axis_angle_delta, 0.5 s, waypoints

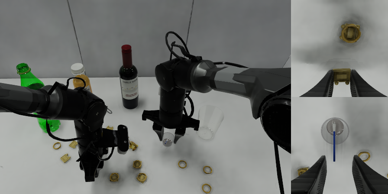R 343 -91 74, -2 -1 -100, -26 -96 2, 32. L 263 109 37, -11 9 -99, -98 -15 10, 21. Camera -8 -31 561, 72 1 -69, 1 -100 0

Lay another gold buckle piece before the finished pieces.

right position: 0.0 0.0 0.0; gripper: 3.1
left position: -1.9 -8.8 -0.4; rotation: -0.26 -0.26 -0.93 18.3; gripper: 1.7
